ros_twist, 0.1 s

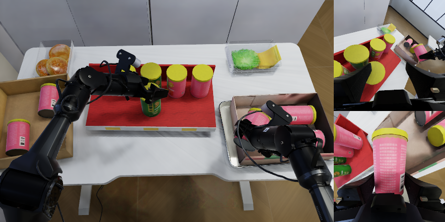R 288 -233 152, 39 14 -91, -47 -82 -33, 68. L 417 45 223, 36 -72 -60, -67 -64 37, 90. Camera -7 1 846, 48 1 -88, 1 -100 0

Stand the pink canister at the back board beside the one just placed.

right_twist: {linear: {x: -0.018, y: 0.038, z: 0.030}, angular: {x: -0.13, y: -0.39, z: 0.59}}
right_gripper: {position: 0.062}
left_twist: {linear: {x: -0.053, y: -0.085, z: 0.021}, angular: {x: -0.19, y: 0.19, z: -0.12}}
left_gripper: {position: 0.090}
